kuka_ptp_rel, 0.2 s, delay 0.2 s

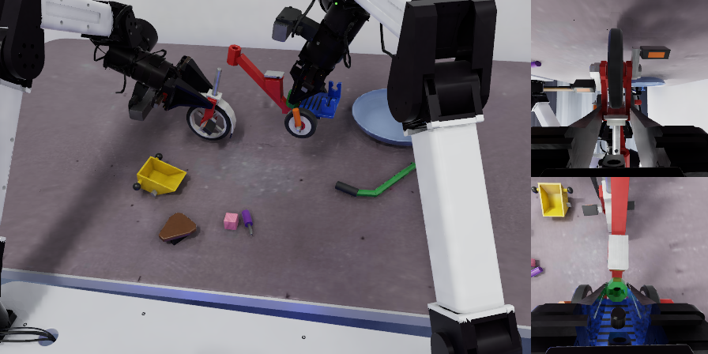R joints 21 133 131 -74 -22 -58, 442 -55 127, 4 45 -89, 99 -13 -2, 24. L joints -5 132 106 -56 65 -97, 450 105 104, -3 -91 -41, 100 -3 0, 35. Camera -250 -122 550, 74 13 -66, 17 -99 -1

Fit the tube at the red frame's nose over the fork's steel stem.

R: PTP_REL {A1 0.21, A2 1.42, A3 1.54, A4 -0.09, A5 -0.31, A6 -1.42}
R: GRIP(10.4)
L: GRIP(20.3)
